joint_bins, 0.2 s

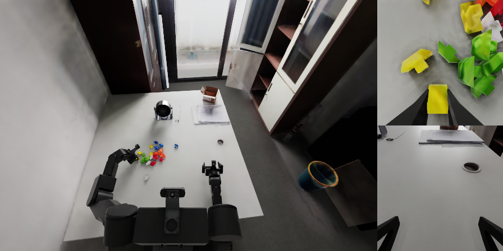R joints 5 5 -1 -106 -5 1 32, 437 -235 61, 93 0 -36, 1 -100 2, 99. L joints 32 -39 -22 63 42 -47 -61, 505 336 20, 31 -33 -89, -72 -70 0, 21. Camera -98 -53 1158, 63 -1 -77, -1 -100 1

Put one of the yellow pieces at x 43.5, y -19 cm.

128 128 128 128 128 128 128 254 130 128 129 129 131 128 124 43
